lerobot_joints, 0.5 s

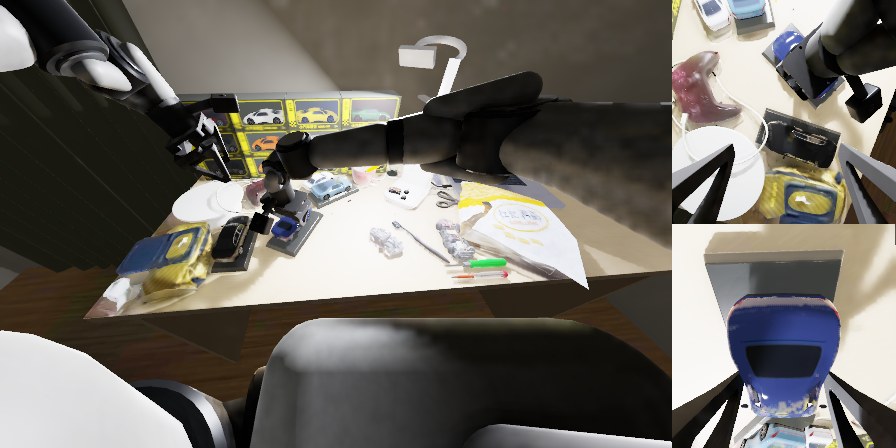R joints -82 -3 -78 -84 -15 14 -79, 446 184 47, 15 -6 -99, 41 91 1, 68. L joints -87 84 -66 -106 34 33 -75, 440 305 211, 14 -35 -93, -92 -39 1, 89. Torso joints 440. Base. Camera 65 61 419, 70 0 -72, 0 -100 0
{"right_j1.pos": -82.1, "right_j2.pos": -2.7, "right_j3.pos": -78.4, "right_j4.pos": -84.0, "right_j5.pos": -14.8, "right_j6.pos": 14.3, "right_j7.pos": -78.9, "right_grip.pos": 76, "left_j1.pos": -87.5, "left_j2.pos": 83.9, "left_j3.pos": -66.2, "left_j4.pos": -105.8, "left_j5.pos": 33.8, "left_j6.pos": 33.3, "left_j7.pos": -75.5, "left_grip.pos": 99, "t1.pos": 440.0, "forward.pos": 0.0, "left.pos": 0.0, "turn_left.pos": 0.0}

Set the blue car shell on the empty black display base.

{"right_j1.pos": -81.1, "right_j2.pos": -3.3, "right_j3.pos": -79.4, "right_j4.pos": -83.5, "right_j5.pos": -15.4, "right_j6.pos": 14.2, "right_j7.pos": -78.0, "right_grip.pos": 91, "left_j1.pos": -87.5, "left_j2.pos": 83.9, "left_j3.pos": -66.2, "left_j4.pos": -105.8, "left_j5.pos": 33.8, "left_j6.pos": 33.3, "left_j7.pos": -75.5, "left_grip.pos": 99, "t1.pos": 440.0, "forward.pos": 0.0, "left.pos": 0.0, "turn_left.pos": 0.0}
